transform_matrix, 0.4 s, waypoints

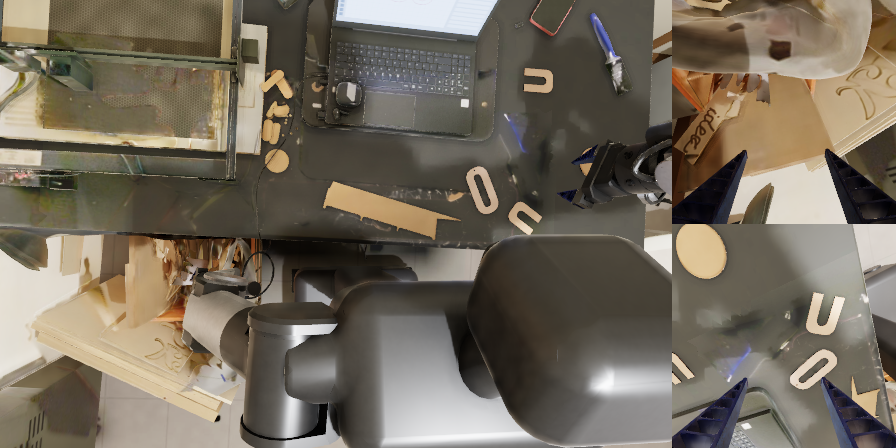R 261 -377 163, 0 0 -100, -90 45 0, 74. L -36 520 -240, -15 49 -86, -97 7 21, 79. Camera 159 202 992, 1 -9 -100, 0 -100 9
right matrix: -0.446 -0.895 0.000 0.261 -0.895 0.446 -0.002 -0.377 0.002 -0.001 -1.000 0.163; gripper: 0.074
left matrix: -0.164 -0.975 -0.151 -0.036 -0.867 0.069 0.494 0.520 -0.471 0.212 -0.856 -0.240; gripper: 0.079

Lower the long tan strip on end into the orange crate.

right matrix: -0.447 -0.895 -0.001 0.261 -0.895 0.447 -0.002 -0.377 0.002 0.000 -1.000 0.163; gripper: 0.075
left matrix: 0.093 -0.991 -0.094 -0.030 -0.990 -0.102 0.094 0.438 -0.103 0.084 -0.991 -0.237; gripper: 0.080
